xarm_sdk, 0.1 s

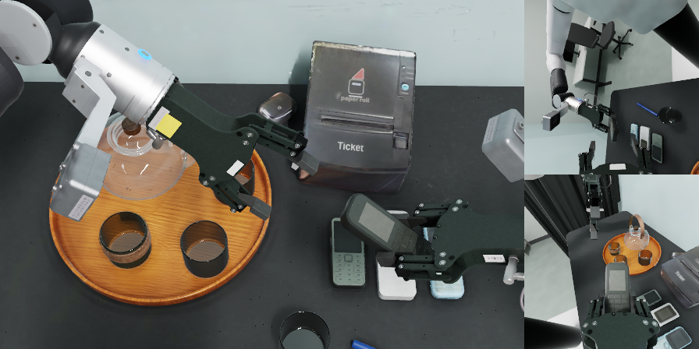R 411 -112 246, 22 83 -51, 92 -35 -18, 46. L 425 13 322, -30 -82 -49, -14 54 -83, 70. Camera 96 16 848, 54 2 -84, 4 -100 0
right.set_servo_cartesian([411.2, -112.2, 245.7, -160.9, -57.2, 52.6])
right.set_gripper_position(554)
left.set_servo_cartesian([424.9, 12.8, 322.5, -120.4, -16.1, 169.0])
left.set_gripper_position(843)

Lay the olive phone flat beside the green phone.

right.set_servo_cartesian([422.4, -101.7, 227.2, -161.4, -53.6, 44.5])
right.set_gripper_position(12)
left.set_servo_cartesian([430.4, 31.1, 330.5, -121.6, -14.8, 170.2])
left.set_gripper_position(849)
